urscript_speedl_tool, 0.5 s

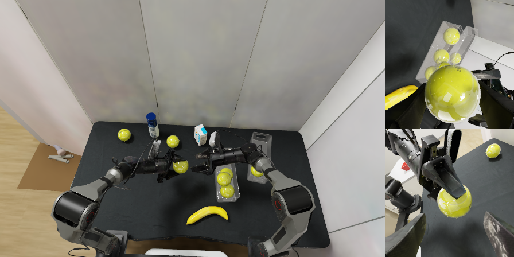R 33 840 389, -91 41 0, 20 45 87, 74. L -33 872 389, 82 51 25, 34 -80 50, 64. Camera 1060, 2 83 55, 100 -2 0

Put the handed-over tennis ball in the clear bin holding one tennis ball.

speedl(in_tool([-0.001, 0.001, 0.001, 0.00, 0.00, 0.00]), a=5) # right
rq_move(68) # right
speedl(in_tool([0.001, 0.000, 0.000, 0.00, 0.00, 0.00]), a=5) # left
rq_move(130) # left
